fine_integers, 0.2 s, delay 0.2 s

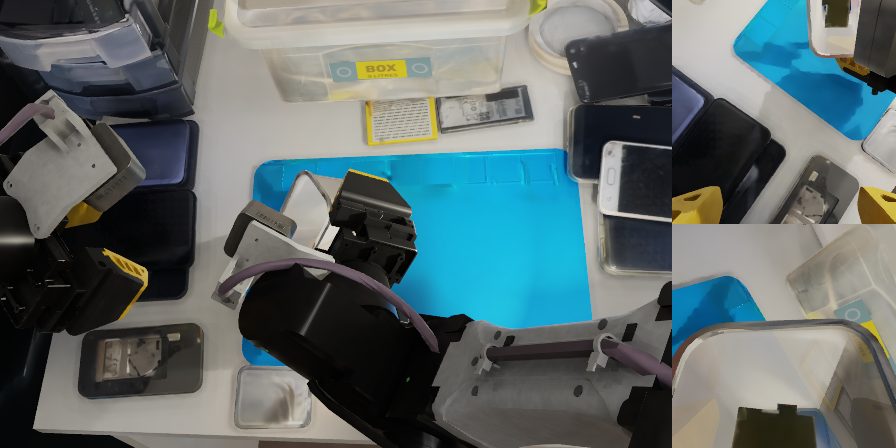R 295 102 62, 87 25 -42, 49 -47 73, 63. L 236 256 151, 34 -42 -84, -77 -64 1, 63. Camera -1 -2 702, 41 15 -90, 6 -99 -13
29472,10163,6196,19611,13667,14401,6311,23644,25604,15063,25386,-11865,7301,6320

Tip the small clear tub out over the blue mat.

29235,8936,7943,16679,13680,11835,5932,23642,25589,15066,25374,-11869,7304,6218
